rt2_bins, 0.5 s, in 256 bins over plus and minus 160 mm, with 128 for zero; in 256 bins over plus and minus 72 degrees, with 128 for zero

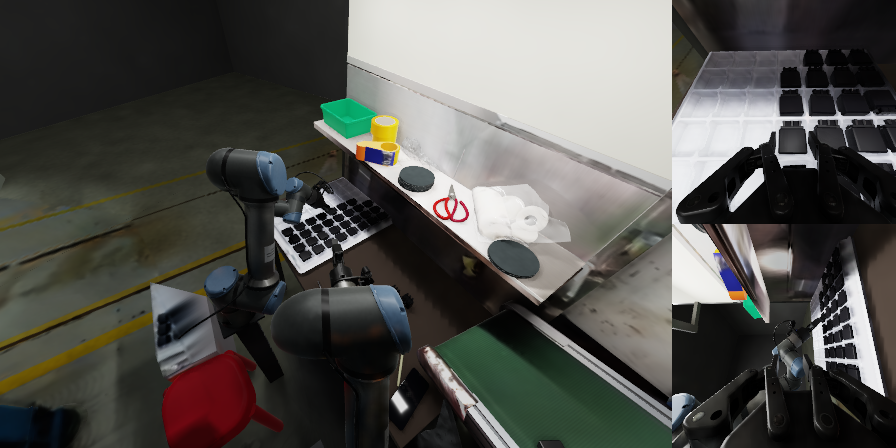R 389 195 256, 39 92 0, 0 0 -100, 40. L 584 549 62, 63 3 -78, 5 -100 0, 51. Camera 74 -312 972, 37 59 -71, 85 -53 0

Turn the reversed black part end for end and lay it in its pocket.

0 128 128 128 128 128 128 138 129 125 148 128 129 128 108
